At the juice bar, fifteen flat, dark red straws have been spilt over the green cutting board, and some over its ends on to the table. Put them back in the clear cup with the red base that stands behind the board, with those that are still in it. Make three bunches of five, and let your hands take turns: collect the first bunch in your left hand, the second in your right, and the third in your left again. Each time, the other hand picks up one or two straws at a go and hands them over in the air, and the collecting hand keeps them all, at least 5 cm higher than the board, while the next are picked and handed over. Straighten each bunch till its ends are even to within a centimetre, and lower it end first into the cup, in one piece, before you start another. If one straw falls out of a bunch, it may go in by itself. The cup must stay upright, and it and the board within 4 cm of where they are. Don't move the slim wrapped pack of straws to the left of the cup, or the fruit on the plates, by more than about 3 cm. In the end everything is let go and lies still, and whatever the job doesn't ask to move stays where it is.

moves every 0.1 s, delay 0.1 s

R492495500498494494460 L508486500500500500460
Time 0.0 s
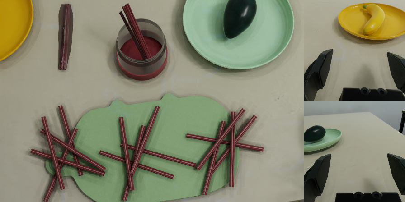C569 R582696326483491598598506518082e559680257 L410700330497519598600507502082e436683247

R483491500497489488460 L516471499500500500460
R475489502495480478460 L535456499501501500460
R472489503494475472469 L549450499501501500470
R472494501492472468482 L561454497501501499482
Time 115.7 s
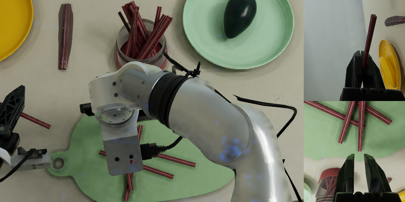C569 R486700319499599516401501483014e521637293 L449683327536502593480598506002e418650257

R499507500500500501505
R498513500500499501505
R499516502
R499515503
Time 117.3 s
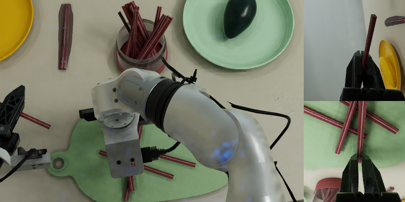C569 R486706319498599515401501483005e520641293 L449683327536502593480598506002e418650257

R515470507499525502496
R513477506498536502496
R511483505497544502496
R511484506498546502496
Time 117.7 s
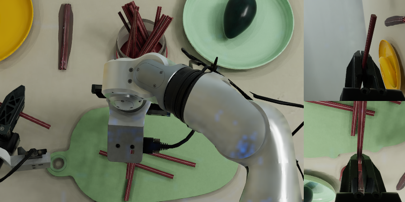C569 R492697322503599514401501514005e525635294 L449683327536502593480598506002e418650257

R511485506498547502496e507499500
R511486505498547502496e505500500
R510487505498548503496
R510487505498548502496
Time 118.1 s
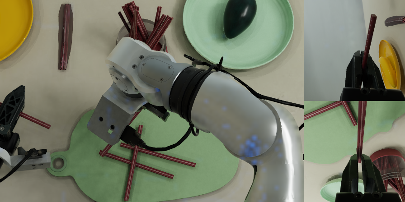C569 R497693325509599509424501565005e527635294 L449683327536502593480598506002e418650257

R510488505498548502496 L512500499
R508487505498547502496 L523500499
R508487505499547502496 L535499499
R508487505499548502496 L542498498
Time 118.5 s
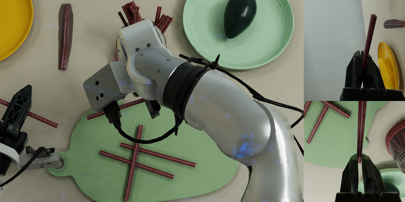C569 R500691326511599501470503595005e525635293 L453684327534502594480598505002e419652259

R509487504499545502496 L544498497
R508487504499542502496 L544497497
R503487501500532502496 L544497497
R500488499500524501496 L544497497
